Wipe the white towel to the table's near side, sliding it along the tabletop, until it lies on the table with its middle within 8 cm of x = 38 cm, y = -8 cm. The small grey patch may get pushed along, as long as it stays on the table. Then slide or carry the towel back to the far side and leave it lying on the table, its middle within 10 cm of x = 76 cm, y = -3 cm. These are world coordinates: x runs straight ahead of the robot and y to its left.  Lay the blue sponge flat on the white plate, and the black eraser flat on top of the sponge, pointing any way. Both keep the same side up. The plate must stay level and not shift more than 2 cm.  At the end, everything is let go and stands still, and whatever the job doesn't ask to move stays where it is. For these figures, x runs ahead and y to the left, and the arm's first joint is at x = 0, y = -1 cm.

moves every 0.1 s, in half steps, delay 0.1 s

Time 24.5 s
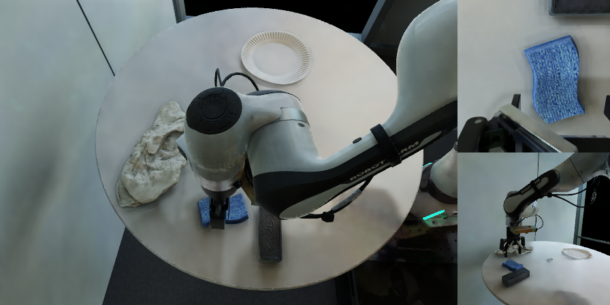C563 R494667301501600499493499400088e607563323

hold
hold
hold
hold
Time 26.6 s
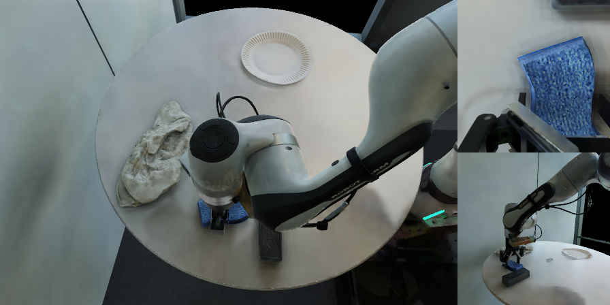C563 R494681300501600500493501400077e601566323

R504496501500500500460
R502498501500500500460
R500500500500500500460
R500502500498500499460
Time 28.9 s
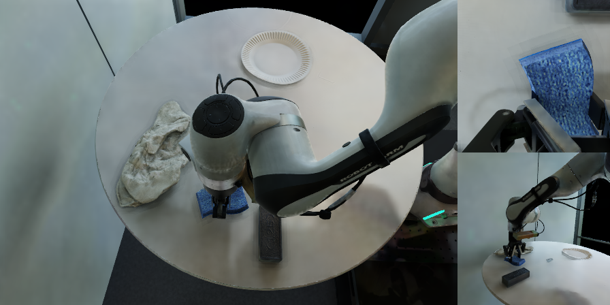C563 R495670309499600500498500400054e607563325

R570466645501470496490
R574482645501468496490
R574490640501466496490
R570490637501466498490
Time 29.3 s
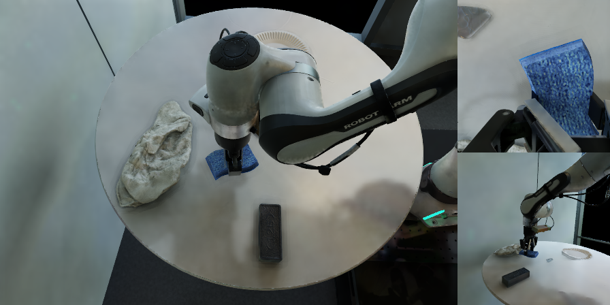C563 R503667332500600500513500401054e615559328

R567490634500466500490
R563488633500466500490
R561488634502466501490
R559490633501466503490
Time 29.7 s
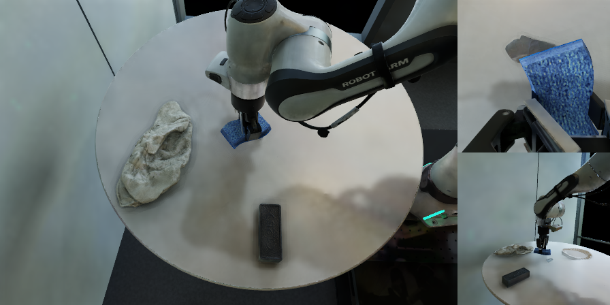C563 R511667354502600500530500404054e620558331

R557490633501466503490
R555490634501466503490
R553490633499464502490
R551490633499464502490
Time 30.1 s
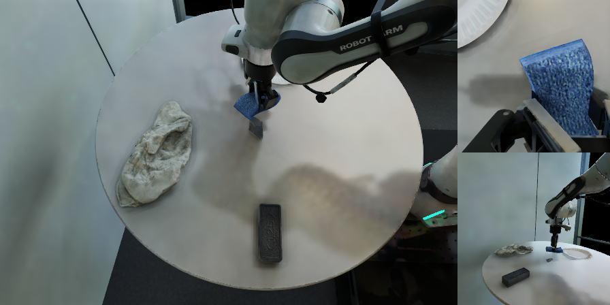C563 R519667376502600500545500411053e622558334

R548490634499466502490
R544490635501466503490
R539492637501466503490
R534496640502466501490
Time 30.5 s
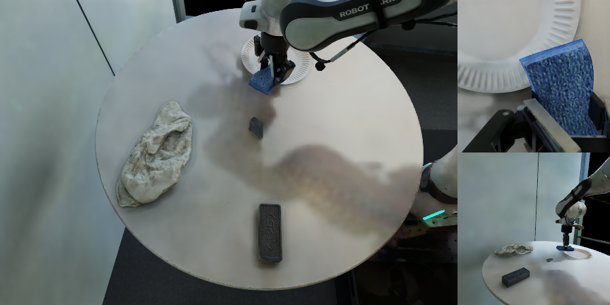C563 R529666397501600500560500420053e623558338

R529508642500468500490
R528518644500470500490
R518540618500480500490
R508560589500488500490
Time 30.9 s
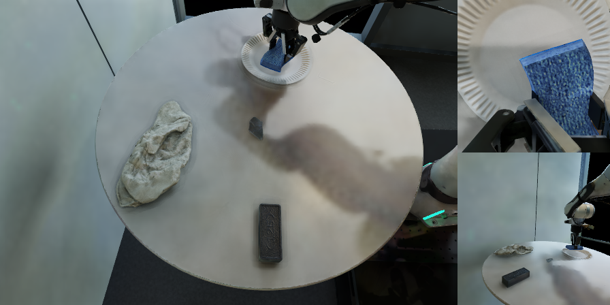C563 R536668418500600500570500429053e620560343

R494548551501494498490
R485530525
R483508513
R484494510
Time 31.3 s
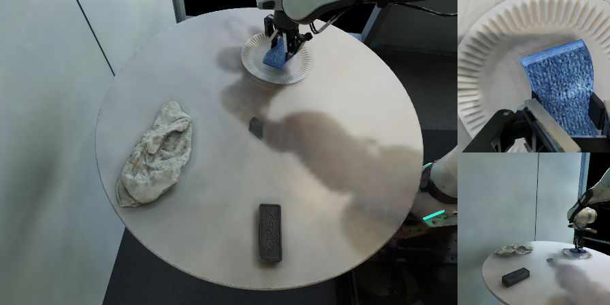C563 R537676423501600500571499430053e616562347

R485490508
R487492506
R491494503
R494500500
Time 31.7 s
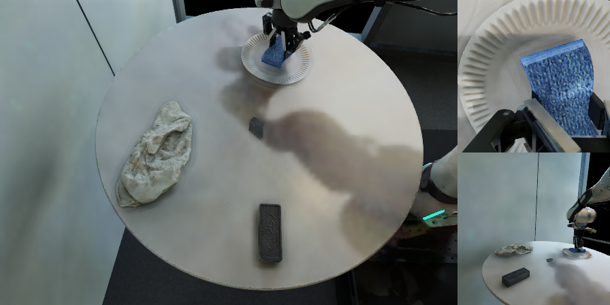C563 R536674424500600501572501430053e616562347

hold
hold
hold
hold
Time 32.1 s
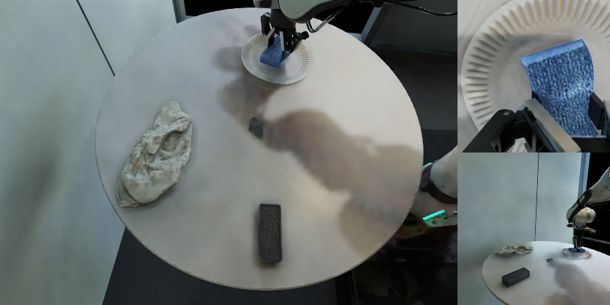C563 R535675424500600501572500431053e615563347

R504498499
R504496499
R504498499
hold
hold
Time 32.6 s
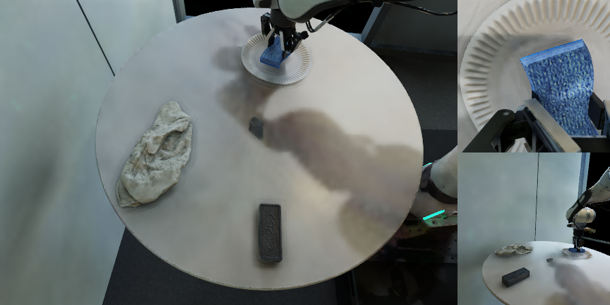C563 R535675424501600501572500431053e615563347

hold
R502508507
R501520511
R501526511
R497530509
R493526508
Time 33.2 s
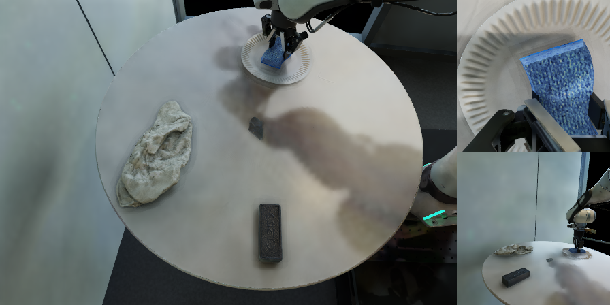C563 R536677424502600500572498431053e614563348

R491520508
R489514507503500505536
R489508507503500505536
R489506507503500505536
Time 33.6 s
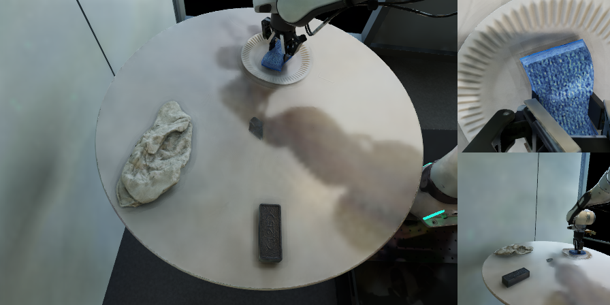C563 R536679424502600499572498431061e613564349

R491506508503500505527
R491506508503500505519
R494506506501500503509
R497506503
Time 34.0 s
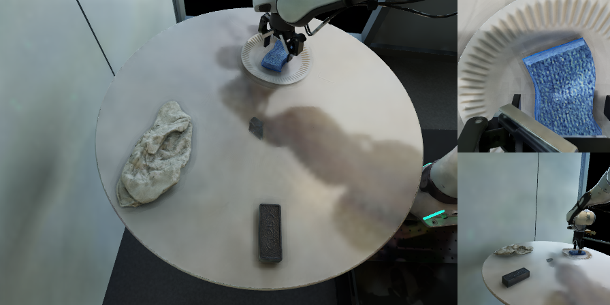C563 R535679425501600500572499431088e613564349

R498504499
hold
hold
hold
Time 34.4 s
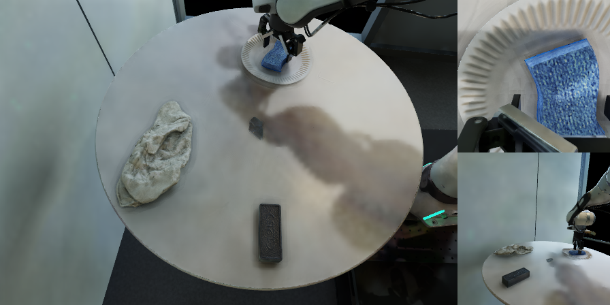C563 R535679425501600500572500431088e614564348

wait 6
R500466494
R501434485
R497416444500494500500
R499408401500490500500
R499428363501484498500
R507452340501480496500
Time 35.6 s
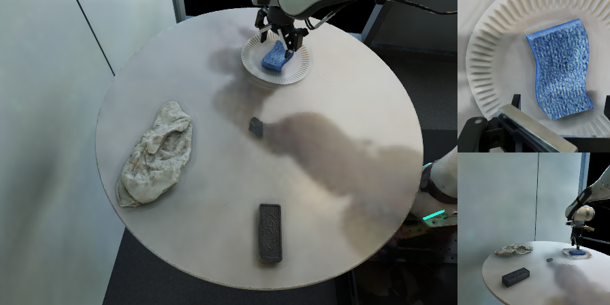C563 R531668417498600500576502435088e618561344

R514476330502480494500
R520492332503480492500
R522498337504480493500
R521498342506480496500
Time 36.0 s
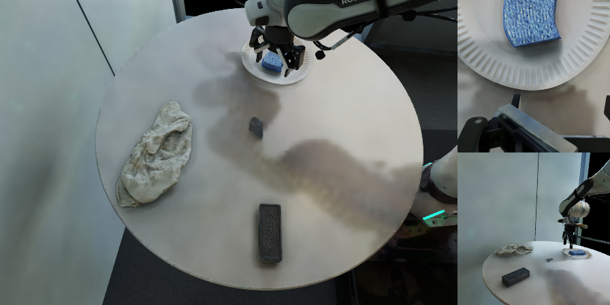C563 R528666391499600498584500446088e626557336

R517498346505480497500
R514496349507480498500
R511496352506480500500
R509498353506480500500
